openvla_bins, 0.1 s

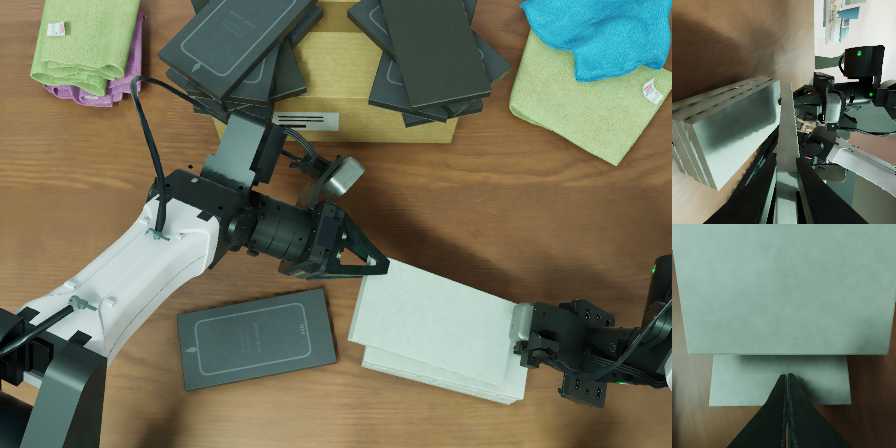R 219 147 820, -60 11 79, 24 -92 31, 0. L 41 43 765, 89 33 30, 37 -18 -91, 13. Camera 904, 0 -35 -94

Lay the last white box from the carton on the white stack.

128 128 128 128 128 128 0 129 129 130 128 127 128 0
